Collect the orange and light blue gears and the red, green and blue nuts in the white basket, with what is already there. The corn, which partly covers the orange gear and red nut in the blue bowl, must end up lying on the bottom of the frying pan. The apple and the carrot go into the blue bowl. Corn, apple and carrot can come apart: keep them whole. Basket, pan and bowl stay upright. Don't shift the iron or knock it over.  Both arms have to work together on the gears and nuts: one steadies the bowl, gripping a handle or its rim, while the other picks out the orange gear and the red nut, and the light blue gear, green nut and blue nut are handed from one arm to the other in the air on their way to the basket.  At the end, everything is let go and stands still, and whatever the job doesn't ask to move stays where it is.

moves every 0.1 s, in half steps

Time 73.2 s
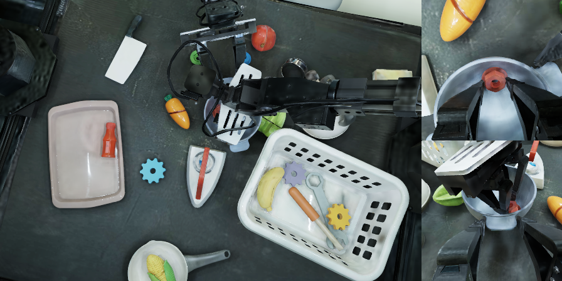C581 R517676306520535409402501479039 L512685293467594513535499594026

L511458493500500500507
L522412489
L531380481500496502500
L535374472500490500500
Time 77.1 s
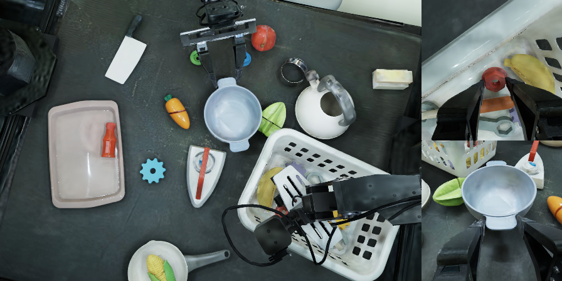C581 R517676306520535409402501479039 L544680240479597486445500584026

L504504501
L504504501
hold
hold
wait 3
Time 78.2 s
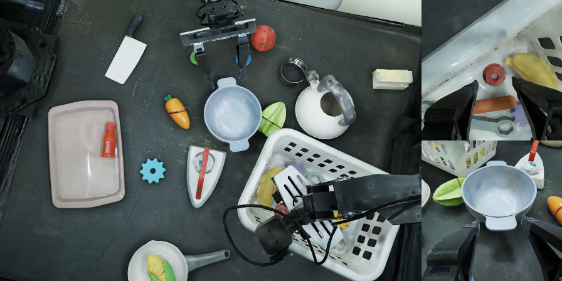C581 R517676306520535409402501479052 L545681240479597486445500583042

hold
hold
L500486502
L500474502
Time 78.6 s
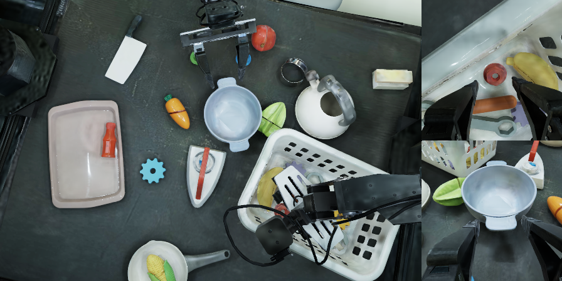C581 R517676306520535409402501479052 L545680240480597486445501583042

L498470500
R495476526 L494432501
R489452552 L490392500
R495446559512508499500 L488392501
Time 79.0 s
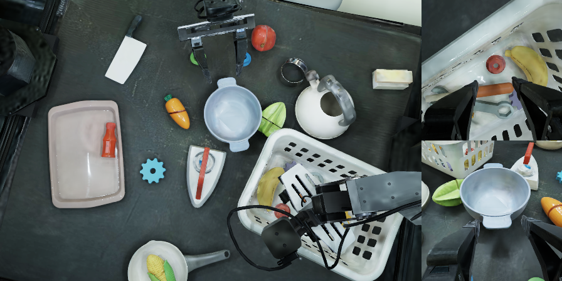C581 R515673309518536408402499481052 L547670240481597486444501583042

R502454555525516501500 L488414501
R507466539533524503500 L488436501
R511470532538526504500 L488442501
R514470528540524503500 L490446500
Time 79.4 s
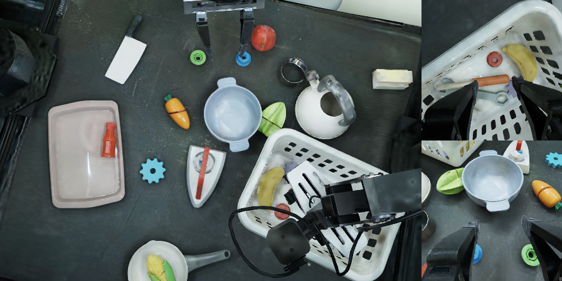C581 R516668317506553415400498492052 L547660240481597486444501583042

R515474523540522505500 L490448500
R511480514527514502500 L488462503
R508488507514506499500 L490474500
R504494501506504499500 L490484502
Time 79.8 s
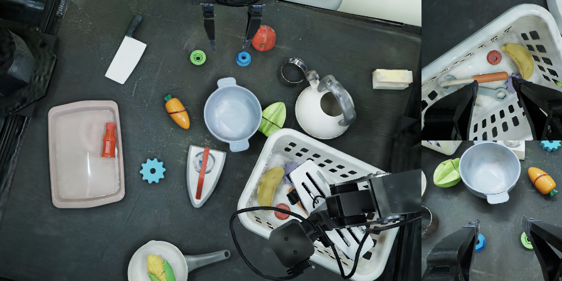C581 R517666320498564423400496499052 L547656240481597486444501583042

R505494503 L490484502
R504494501 L488484501
R503496497 L488484501
R504496499 L492490502
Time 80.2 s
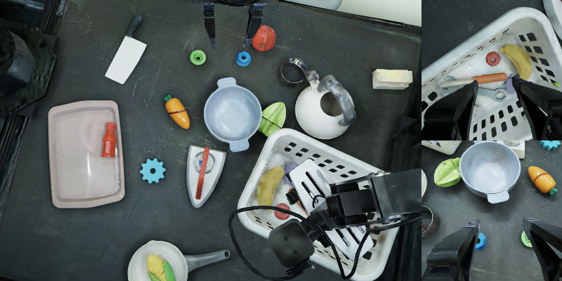C581 R517666320498565424400496499052 L546655240480597486445501583042

L496494499
L498496500
hold
hold
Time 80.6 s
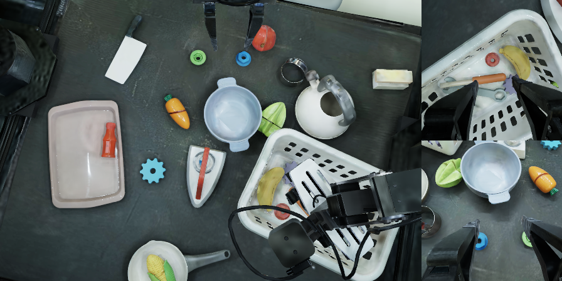C581 R518665320498565424400497500052 L545654240479597486445500583042

R500506498504500499500
R498518498515504501500
R498536498530508504500
R498550502544514503500
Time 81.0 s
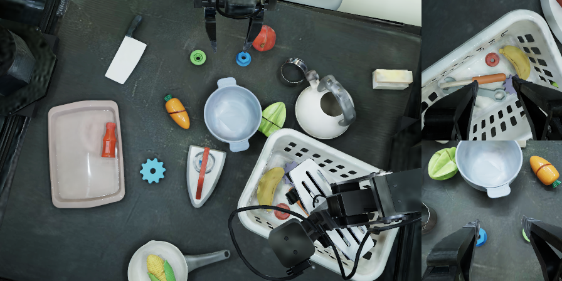C581 R518670320495573432400495502052 L545654240479597486445500583042

R506554507555518500500
R514550515564520494500
R524542525567522489500
R533526529568524485500
